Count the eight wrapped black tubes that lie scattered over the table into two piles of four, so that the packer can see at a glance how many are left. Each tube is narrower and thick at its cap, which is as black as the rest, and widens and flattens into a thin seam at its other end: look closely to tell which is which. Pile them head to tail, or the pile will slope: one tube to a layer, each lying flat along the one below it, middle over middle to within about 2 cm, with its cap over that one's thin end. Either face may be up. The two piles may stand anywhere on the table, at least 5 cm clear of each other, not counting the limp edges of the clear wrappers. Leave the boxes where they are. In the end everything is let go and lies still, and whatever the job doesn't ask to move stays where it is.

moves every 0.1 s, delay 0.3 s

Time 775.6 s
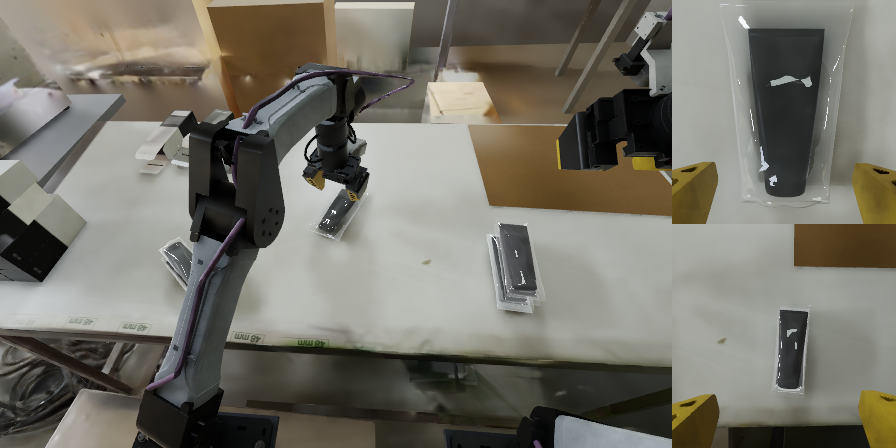C550 R576560323503588547600501491072 L497622370499600506589504455072

L500494500
L500494500
L500494500
L501494500
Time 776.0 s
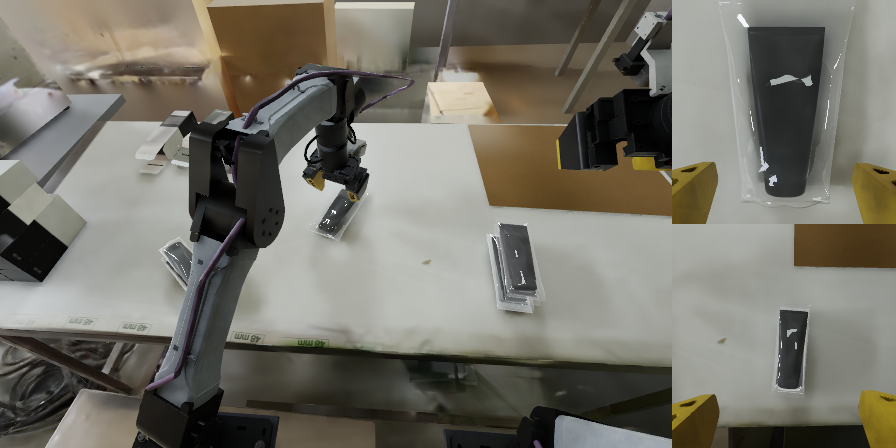C550 R576560323503588547600501491072 L497622370499600506589504455072

L501494500
L500496500
hold
hold
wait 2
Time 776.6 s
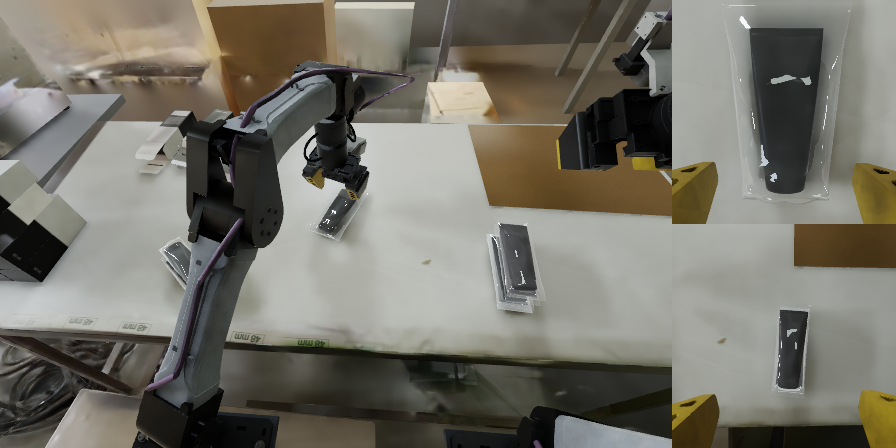C550 R576560323503588547600501491072 L497621370499600507589504455072

hold
L501513500497501502500
L502524500494502503500
L502538501493502503500
L501554500492502504500
L499558496491501504500
L499553497493501503500
